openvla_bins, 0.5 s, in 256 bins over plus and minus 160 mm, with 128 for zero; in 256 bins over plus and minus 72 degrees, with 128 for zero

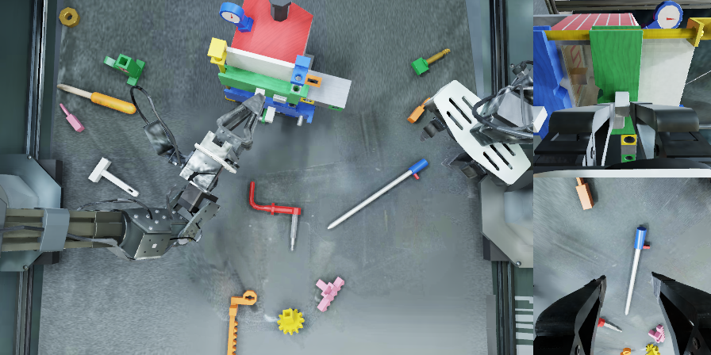R 268 -46 607, -9 10 99, 65 76 -1, 43. L -14 -111 578, 51 -86 5, 0 -6 -100, 13. Camera 719, -1 -8 -100

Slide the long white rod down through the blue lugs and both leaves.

135 134 161 124 128 135 177 128 128 128 128 128 128 0
